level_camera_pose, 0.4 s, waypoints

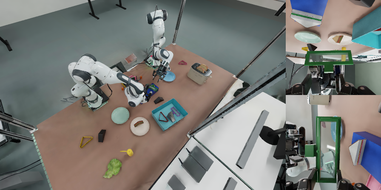R 61 962 745, 43 37 83, -25 93 -28, 36. L 142 916 794, -48 39 -78, 87 9 -49, 48. Camera 1204, 0 83 55, 100 0 0
R515740436543537583475593472036 L535729449452539422587509451048

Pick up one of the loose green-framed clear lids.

R514741436542537583474592472000 L529735438452539421587511452048
